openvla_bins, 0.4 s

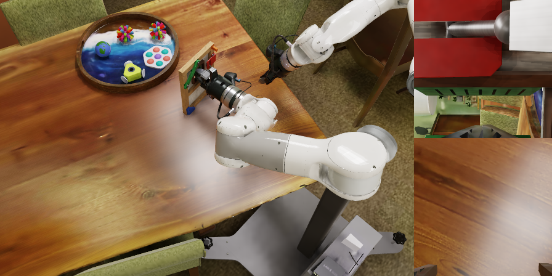R 217 -232 1421, -38 17 91, 63 -67 39, 57. L -47 -234 1344, -74 -56 36, 2 52 85, 0. Camera 1204, 0 -51 -86

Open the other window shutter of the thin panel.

128 128 128 128 128 128 181 140 131 126 128 132 135 0
